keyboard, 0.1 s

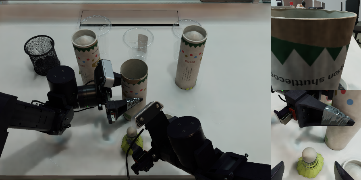R 10 608 316, -59 52 61, 72 1 69, 66. L -5 585 431, 98 5 21, 21 0 -98, 65. Camera 702, -1 81 59, 100 1 0

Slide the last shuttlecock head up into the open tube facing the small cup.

R> a5 f7 w4 x25 L> x41
